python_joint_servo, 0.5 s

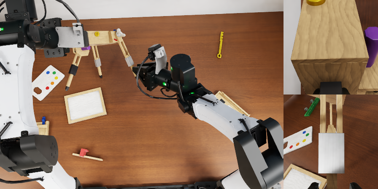R joints 26 98 54 22 -28 17, 402 28 186, 54 78 -33, 63 -63 -45, 24. L joints 6 109 119 -69 23 92, 458 227 288, 51 -35 -79, -85 -5 -52, 14. Camera 27 32 896, 37 -2 -93, -5 -100 0
right.servo_j([0.446, 1.708, 0.939, 0.388, -0.492, 0.303])
right.gripper.move(0.024)
left.servo_j([0.097, 1.896, 2.074, -1.204, 0.397, 1.603])
left.gripper.move(0.014)

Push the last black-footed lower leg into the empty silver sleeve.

right.servo_j([0.409, 1.620, 0.862, 0.358, -0.538, 0.281])
left.servo_j([0.096, 1.894, 2.075, -1.195, 0.387, 1.605])
left.gripper.move(0.000)
